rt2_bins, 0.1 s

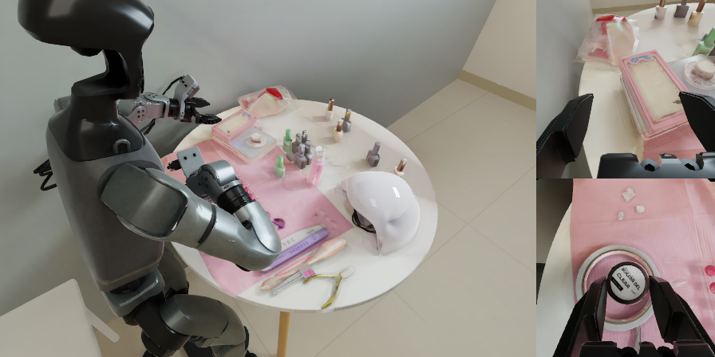R 144 55 39, 17 62 -77, 97 -25 1, 36. L 307 248 84, 89 -16 -42, -17 -98 1, 81. Camera -37 -431 626, 42 52 -74, 78 -63 0

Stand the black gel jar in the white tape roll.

0 128 128 127 128 128 128 163 128 128 128 128 128 128 0
